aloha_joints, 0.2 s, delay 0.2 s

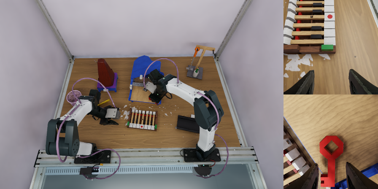R joints 36 110 84 -51 -4 -16, 328 -55 85, 14 19 -97, 79 -61 0, 34. L joints -5 81 44 -56 45 94, 189 169 87, -10 -70 -71, -99 14 1, 43. Camera -146 26 968, 50 0 -87, -1 -100 -1
[-0.086, 1.422, 0.764, -0.973, 0.781, 1.639, 0.48, 0.624, 1.919, 1.464, -0.886, -0.072, -0.282, 0.38]

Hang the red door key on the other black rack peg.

[-0.086, 1.422, 0.764, -0.973, 0.781, 1.639, 0.49, 0.627, 1.926, 1.439, -0.864, -0.068, -0.268, 0.38]
